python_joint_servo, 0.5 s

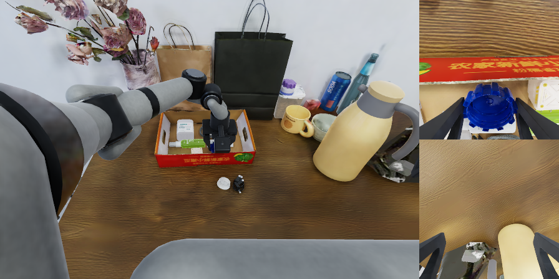R joints -45 138 -41 -140 -21 -55 -41, 250 -341 264, 0 0 -100, 50 87 0, 89. L joints -53 13 -53 -61 -43 -53 -78, 523 28 48, -8 2 -100, -5 100 3, 51. Torso joints 529. Base. Camera 62 58 554, 70 0 -71, 0 -100 1
right.servo_j([-0.783, 2.406, -0.719, -2.448, -0.358, -0.958, -0.719])
right.gripper.move(0.089)
left.servo_j([-0.920, 0.220, -0.921, -1.059, -0.758, -0.931, -1.357])
left.gripper.move(0.051)
torso.move(0.529)
base.move(0.000, 0.000, 0.000)

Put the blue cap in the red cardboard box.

left.servo_j([-0.881, 0.208, -0.902, -1.048, -0.840, -0.939, -1.303])
left.gripper.move(0.067)
